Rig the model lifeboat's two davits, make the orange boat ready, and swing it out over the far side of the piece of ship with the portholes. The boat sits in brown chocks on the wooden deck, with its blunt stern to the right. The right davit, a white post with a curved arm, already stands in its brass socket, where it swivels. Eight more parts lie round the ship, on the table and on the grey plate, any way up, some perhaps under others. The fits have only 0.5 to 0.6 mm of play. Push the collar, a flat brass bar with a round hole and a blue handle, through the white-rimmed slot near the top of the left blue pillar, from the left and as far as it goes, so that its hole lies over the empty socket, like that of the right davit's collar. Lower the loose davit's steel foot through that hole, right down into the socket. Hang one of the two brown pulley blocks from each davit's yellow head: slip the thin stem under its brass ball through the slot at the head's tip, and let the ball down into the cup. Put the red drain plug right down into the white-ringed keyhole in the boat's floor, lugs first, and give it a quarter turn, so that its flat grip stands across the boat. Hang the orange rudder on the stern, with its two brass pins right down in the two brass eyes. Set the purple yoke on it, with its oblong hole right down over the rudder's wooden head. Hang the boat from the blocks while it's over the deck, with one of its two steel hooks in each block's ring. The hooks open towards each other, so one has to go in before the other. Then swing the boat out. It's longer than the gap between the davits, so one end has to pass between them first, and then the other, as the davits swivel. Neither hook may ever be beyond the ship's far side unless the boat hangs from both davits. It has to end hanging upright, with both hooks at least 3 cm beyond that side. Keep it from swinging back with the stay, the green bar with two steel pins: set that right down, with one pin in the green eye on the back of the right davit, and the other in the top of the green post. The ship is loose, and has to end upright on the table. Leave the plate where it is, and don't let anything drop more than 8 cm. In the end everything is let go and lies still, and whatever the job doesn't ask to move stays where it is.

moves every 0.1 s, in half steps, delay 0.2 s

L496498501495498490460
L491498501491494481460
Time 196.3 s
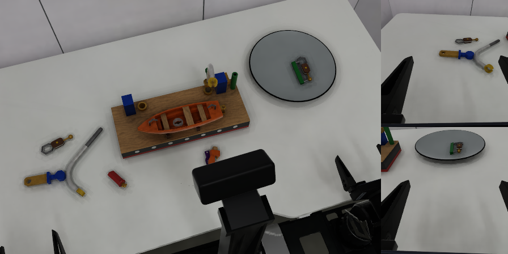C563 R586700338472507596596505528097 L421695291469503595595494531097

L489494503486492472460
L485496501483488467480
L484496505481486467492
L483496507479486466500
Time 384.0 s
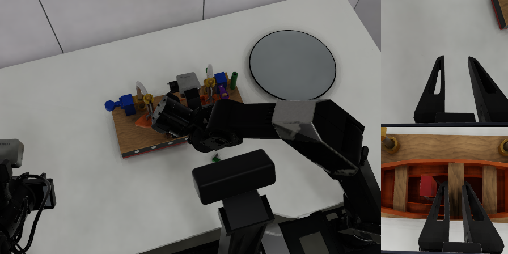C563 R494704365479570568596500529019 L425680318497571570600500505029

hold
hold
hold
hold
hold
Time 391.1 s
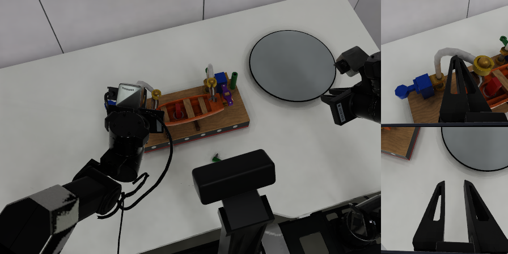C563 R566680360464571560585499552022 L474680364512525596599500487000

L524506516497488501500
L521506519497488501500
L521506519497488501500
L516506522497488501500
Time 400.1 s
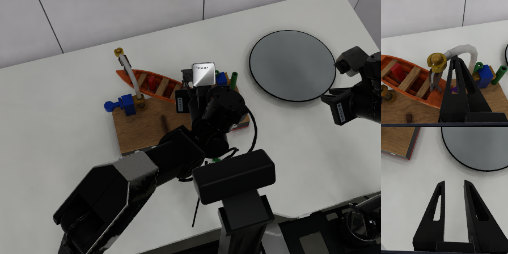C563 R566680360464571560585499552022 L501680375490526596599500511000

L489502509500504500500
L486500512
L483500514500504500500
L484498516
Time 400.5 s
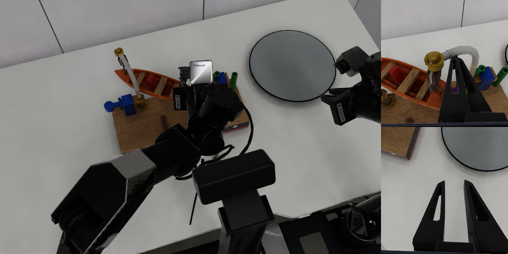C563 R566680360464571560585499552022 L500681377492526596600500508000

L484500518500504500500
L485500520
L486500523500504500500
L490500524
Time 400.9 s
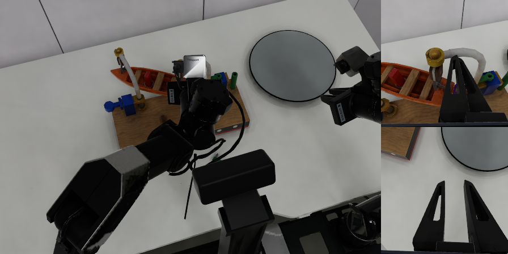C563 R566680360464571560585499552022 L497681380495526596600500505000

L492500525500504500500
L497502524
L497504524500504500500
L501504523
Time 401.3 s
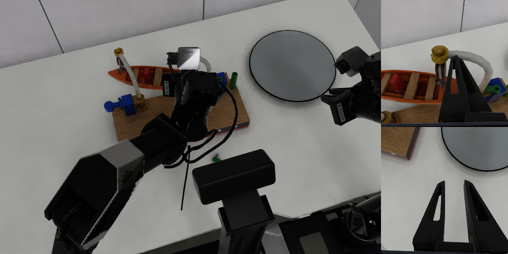C563 R566680360464571560585499552022 L496680384498526597600500502000

L503504524500504500500
L507504523500506500500
L507506523
L508506521497504501500
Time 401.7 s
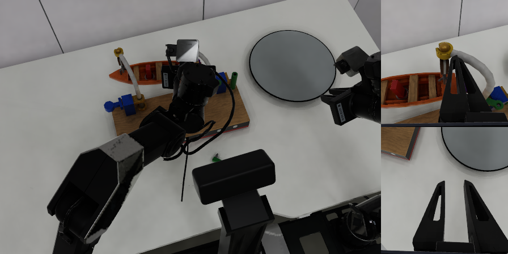C563 R566680360464571560585499552022 L496680388502525597600499498000

L512508521
L511508518497504501500
L512508514
L510508509499504502500
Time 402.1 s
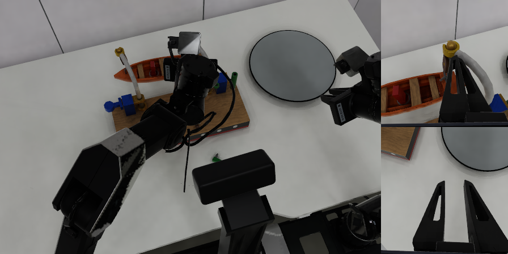C563 R566680360464571560585499552022 L498679392504525597600499496000

L508508507
L506508506
L505504504
L504504501
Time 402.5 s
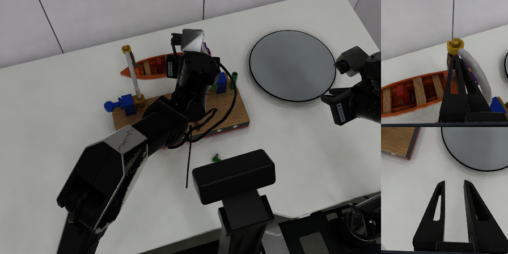C563 R566680360464571560585499552022 L499680394506526596600500494000

L502504501
L494502494
L488500486
L488494477
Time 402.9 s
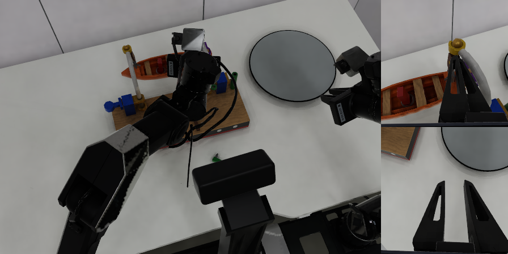C563 R566680360464571560585499552022 L500680394506525597600500494000

L493482477
L498480479
L502484480
L503490484
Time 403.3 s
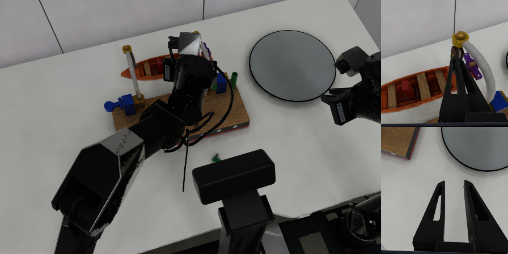C563 R566680360464571560585499552022 L498680392506527596600500493000

L503490484
L501490484
L501488484
L502490488
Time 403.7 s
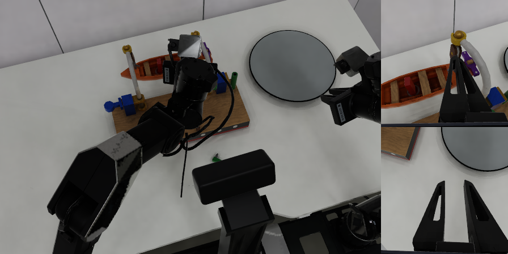C563 R566680360464571560585499552022 L498679389506526596600501493000

L501494492
L502498494
L501500496
hold
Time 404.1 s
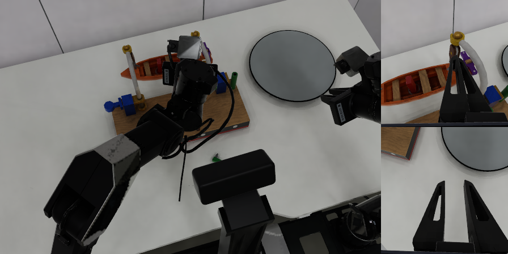C563 R566680360464571560585499552022 L498677388506526596600500493000

hold
hold
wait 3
R487504502498490493540 L484492491497508501500
R476508503496480486540 L470480482495516503500
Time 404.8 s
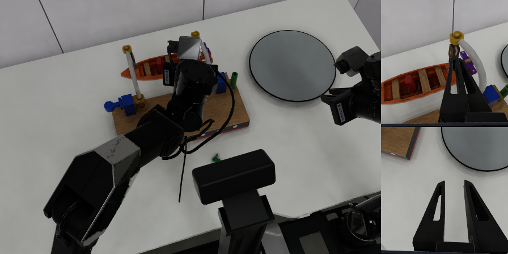C563 R566680360464571560585499552022 L498677387507526596600500493000

R466510502495474482540 L450464467497522503500
R466510502498474480537 L440452456499524502500
R470508501499480485524 L448458458500518500500
R468510500497478484510 L449464457500522500500
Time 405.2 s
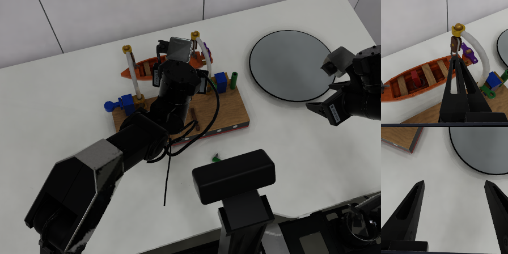C563 R562681360463575555578493562072 L494676383519530593598502480000

R465512499496472480500 L444478451497528503500
R473508500496480486500 L450486465497516503500
R471510497498480487500 L449502484498516506500
R468510496499474483500 L449528494495526509500
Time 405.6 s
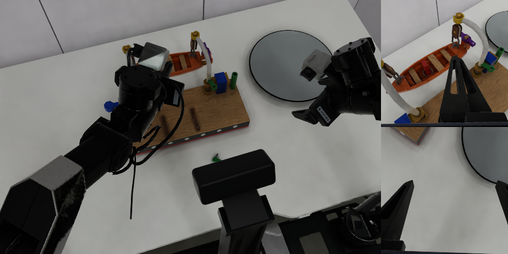C563 R557683360464581547566486574089 L486672374534533588593502463000

R471508497498480487500 L449536503493514508500
R471510497498482487500 L447538502494512506500
R470512495499478483500 L451544497494524506500
R471510493499478485500 L443544501494518505500
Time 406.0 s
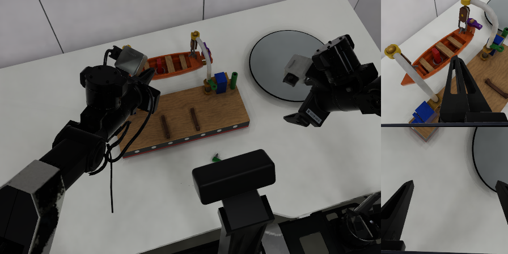C563 R552685360466584541554481582089 L478676372545537581586505450000

R471512493498478487500 L437540499496516501500
R471512493499476485500 L438544489496522499500
R473512493500478485500 L438540491496518499500
R471512491500478485500 L438540491496518499500
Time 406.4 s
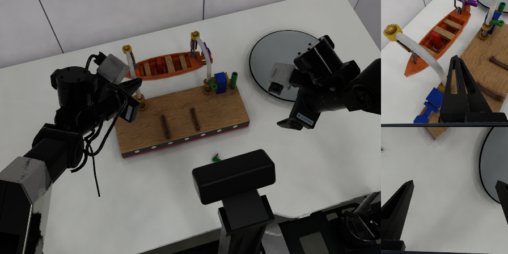C563 R547687358468588536539477589089 L470683370558540571576505435000

R470512488499476485500 L437544488496522499500
R470512488498478487500 L436548490494518500500
R471514491498478487500 L438554497491516501500
R472514489500476485500 L442556503492520504500
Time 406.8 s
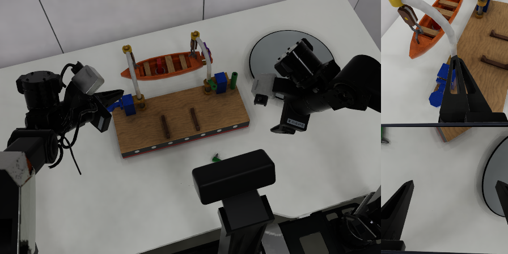C563 R542690357472591531522475594089 L459690367569540560565504424000

R472512489500478485500 L445558508491518503500
R469516484499474485500 L442558505492518499500
R464518480499470483500 L437556501494520494500
R475514486500480487500 L451542503494510494500
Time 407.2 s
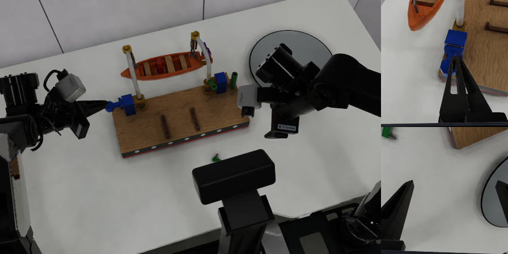C563 R537692354476593527505474596089 L450699365576544548552504415000

R474514483500478487500 L482530511493502496500
R471516480501470484500 L510516507499504497500
R462522473500464481500 L513504506
R462524473500466479500 L505502504
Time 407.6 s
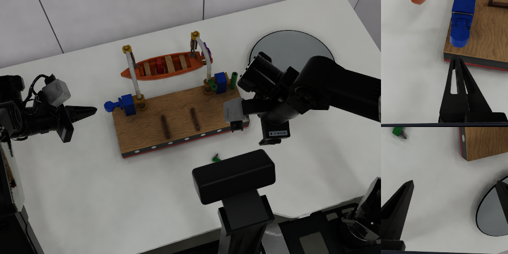C563 R532695351481595523486474596089 L443705365580543541546500411000

R463524471500466479500
R463524470500464481500
R467524466500464481500
R468524467500466481500
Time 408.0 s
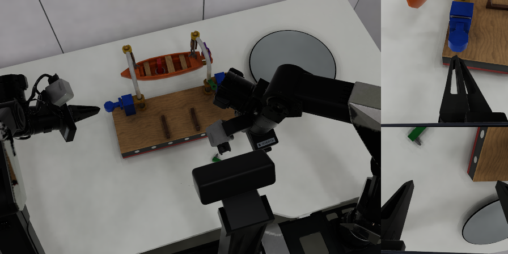C563 R526699346489598519460478589089 L445705366581543540545500411000

R469524465500466481500
R469526465502464480500
R470526463502464480500
R474524464501468484500
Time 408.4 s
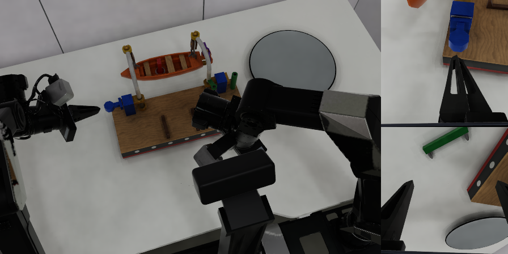C563 R520704340497598517438485577089 L445706366581543540545500410000

R483516476499478489500
R488512479501482490500
R487512481501482490500
R486512479501482492500
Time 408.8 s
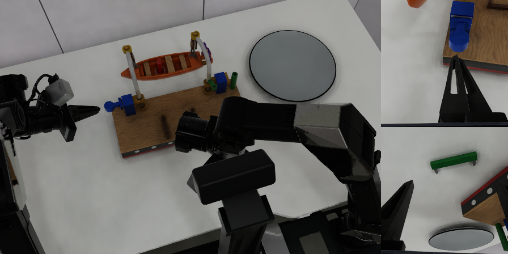C563 R516708335504598518424492564089 L445706366581543540545500410000

R490512484501486492500
R493508489500490494500
R493506489499490496500
R493506487501490496500
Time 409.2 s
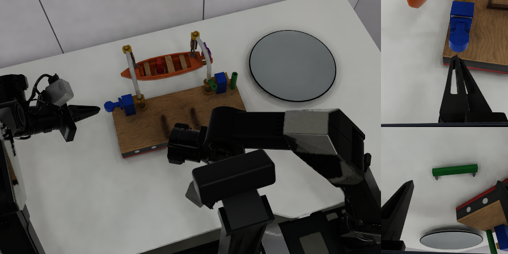C563 R515710332507598519417496556089 L445706366581543540545500410000

R493508487502488494500
R493508487500490494500
R494504492501494496500
R497502497
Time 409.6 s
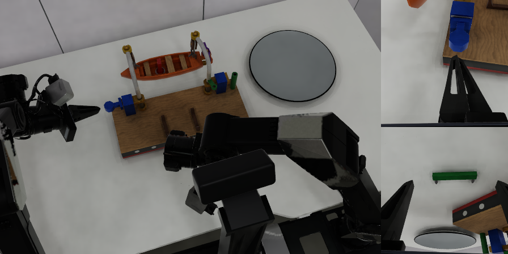C563 R514711330509598519414498550089 L445706366581543540545500410000

hold
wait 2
L505498504
L511496506
L515496507
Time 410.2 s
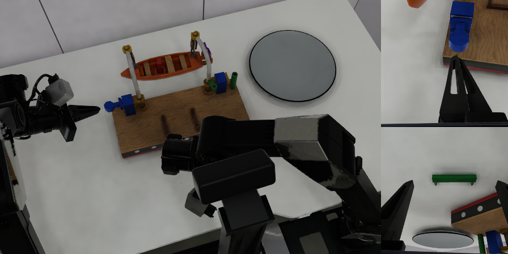C563 R513711329510598520413499549089 L445706366581542540545500411000

L513496504
L510498503
L510500503
L510500501
